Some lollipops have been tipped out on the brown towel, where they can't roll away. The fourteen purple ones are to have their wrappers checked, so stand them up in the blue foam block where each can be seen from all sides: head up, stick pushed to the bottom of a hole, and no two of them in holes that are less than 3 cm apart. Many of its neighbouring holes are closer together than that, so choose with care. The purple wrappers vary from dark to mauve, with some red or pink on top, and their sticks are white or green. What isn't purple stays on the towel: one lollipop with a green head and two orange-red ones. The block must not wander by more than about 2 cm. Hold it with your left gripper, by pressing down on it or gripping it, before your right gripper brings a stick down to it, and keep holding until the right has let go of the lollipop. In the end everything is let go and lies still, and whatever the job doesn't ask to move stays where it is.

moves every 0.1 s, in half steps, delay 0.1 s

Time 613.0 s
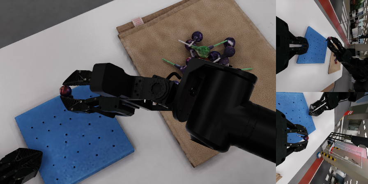C566 R456669326417549526516477596025e584624270 L444682296552562558574502432000e431617177

R504508499 L491528487493498504500
R504508499 L491528487493496504500
R504508499 L491528487493496504500
R504508499 L491528487495496503500
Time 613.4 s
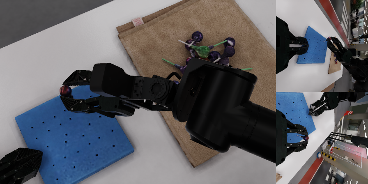C566 R456669326417549526516477596025e584624270 L444682296552563558574501432000e431617178

R504508499 L491528487495498503500
R504508499 L491530487493498502500
R504508499 L491530487493496504500
R504508499 L491530487493496504500
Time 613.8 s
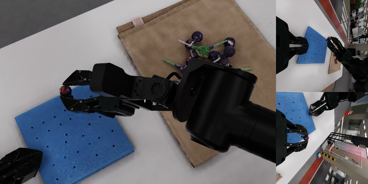C566 R456669326417549526516477596025e584624270 L444682296552562558573502432000e431617178

R504508499 L491530487494496505500
R504506499 L492530485494496505500
R504502499 L492530485493496504500
R504500499 L492530485493498502500
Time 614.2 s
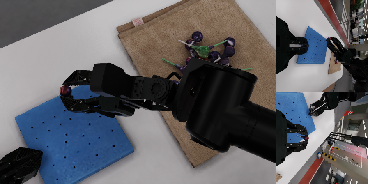C566 R456669326417549526516477596025e584624270 L444682296552562559574502432000e431617177

R504496501 L492530485493498502500
R502492501 L492530485493498502500
R502490501 L492530485493496504500
R502484501 L490532484493496504500
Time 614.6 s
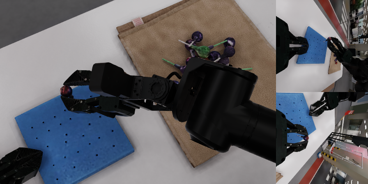C566 R456669326418550526516478596025e585624270 L444682296552562558574502432000e431617178

R499480502 L490532484493498502500
R498474501 L490532484493498502500
R495468503 L490532484493496504500
R495474503 L490532484493496504500
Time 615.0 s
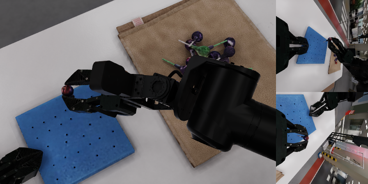C566 R457667326418551525516478596025e585624270 L445682296552562558573502432000e431617178

R495482503 L490532484493496504500
R496488501 L490532484493496504500
R496488501 L490532484493496504500
R496488501e504494507 L490530484493496504500
R498490501e504494507 L490530484493496504500
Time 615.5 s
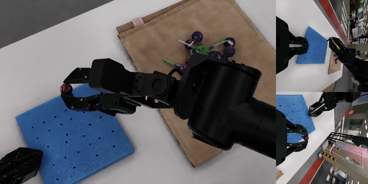C566 R456665326417550525516478596025e585623271 L445682296552562558573502432000e431617178

R499494502 L490530484493496504500
R496496499 L490530484493496504500
R496496499 L490530484493498502500
R498496499 L490532484493498502500
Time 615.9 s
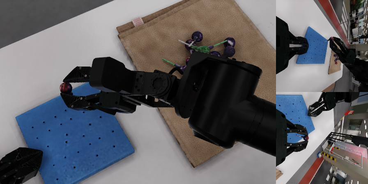C566 R457665326417550526516478596025e586623271 L445682296552562559573502432000e431617178

R498496499 L490532484493496504500
R498496499 L490532484493496504500
R498496499 L490532484493496504500
R498496499 L490532484493496504500
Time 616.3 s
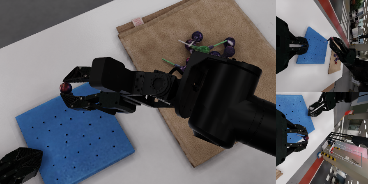C566 R456665326417550526516478596025e586623271 L445682296552562558573502432000e431617178

L490530484493496504500
L490530484493496504500
L490530484493498504500
L490530484493498502500
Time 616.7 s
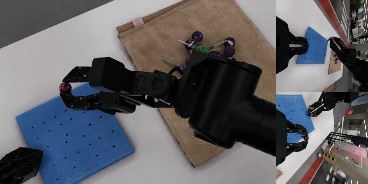C566 R456665326417550526516478596025e586623271 L445682296552562558574502432000e431617178

R504504499 L490530484493498502500
R509508499 L490532484493496504500
R509510497 L490532484493496504500
R505508497 L490532484493496504500
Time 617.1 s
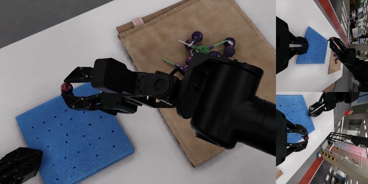C566 R457665326417550526516478596025e587623271 L445682296552562558573502432000e431617178

R500506500 L490532484493496504500
R500508500 L490532484493496504500
R498508499 L490530484493496504500
R496506499 L490530484493496504500
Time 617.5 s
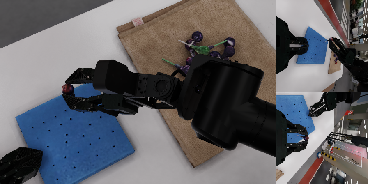C566 R457666326417550526516478596025e587623271 L445682296552562558573502432000e431617178

R496506501 L490530484493496502500
R495504503 L490530484493496502500
R496504501 L490532484493496502500
R498504499 L490532484493496502500
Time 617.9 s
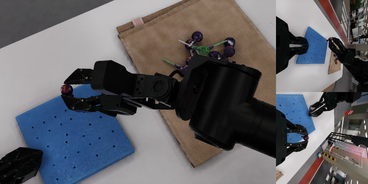C566 R457667326417550526516478596025e586623271 L445682296552562558573502432000e431617178

R498504499 L491532483493496502500
R500504500 L490532484493496504500
R500504500 L490532484493496504500
R500504500 L490530484493498504500
R500504500 L490530484493498504500
R500504500 L490530484493496504500
L490530484493496502500
L490530484493496502500
L490530484493496502500
L490532484493496502500
L491532483493496502500
R500498500 L491532483493496502500
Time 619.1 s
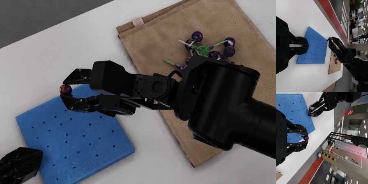C566 R456667326417550526516478596025e586623271 L445682296552562559574502432000e431617178

R499492502 L490532484491498503500
R506492500 L490532484491498503500
R511494497 L490532484493496502500
R509494499 L491532483493496502500
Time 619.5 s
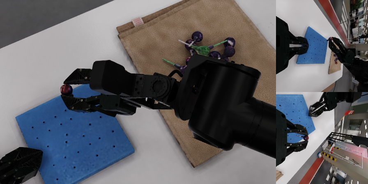C566 R457667326417550526516478596025e586623271 L445682296552562558573502432000e431617178

R502494501 L491532483493496502500
R499496502 L491532483493496504500
R499498502 L491532483493496504500
R499500502 L491532483491496501500
